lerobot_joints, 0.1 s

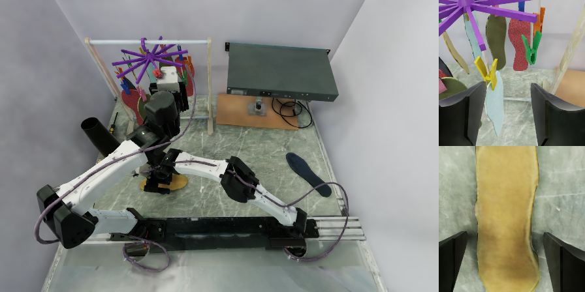R joints 68 148 130 -45 -12 -22, 198 237 18, -3 49 -87, 100 5 0, 85. L joints -39 76 71 4 -45 0, 385 147 378, 100 10 -1, 10 -100 0, 50. Camera -123 6 856, 52 -3 -85, -2 -100 2
{"right_j1.pos": 67.8, "right_j2.pos": 147.5, "right_j3.pos": 129.6, "right_j4.pos": -45.1, "right_j5.pos": -12.4, "right_j6.pos": -22.3, "right_grip.pos": 99, "left_j1.pos": -39.2, "left_j2.pos": 75.6, "left_j3.pos": 70.6, "left_j4.pos": 4.0, "left_j5.pos": -44.7, "left_j6.pos": -0.2, "left_grip.pos": 58}

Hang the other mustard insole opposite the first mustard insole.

{"right_j1.pos": 67.7, "right_j2.pos": 147.7, "right_j3.pos": 129.5, "right_j4.pos": -45.5, "right_j5.pos": -12.6, "right_j6.pos": -22.4, "right_grip.pos": 95, "left_j1.pos": -39.2, "left_j2.pos": 75.6, "left_j3.pos": 70.6, "left_j4.pos": 4.0, "left_j5.pos": -44.7, "left_j6.pos": -0.2, "left_grip.pos": 59}
